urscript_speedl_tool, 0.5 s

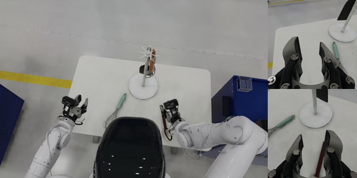R 175 1072 379, -39 41 82, 91 7 40, 42. L -278 1032 405, 40 17 90, 92 0 -40, 35. Camera 1292, 0 91 41, 100 0 0

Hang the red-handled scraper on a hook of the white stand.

speedl(in_tool([-0.101, 0.016, 0.023, -0.17, -0.40, 0.09]), a=5) # right
rq_move(158) # right
speedl(in_tool([0.000, 0.000, 0.000, 0.00, 0.00, 0.00]), a=5) # left
rq_move(174) # left
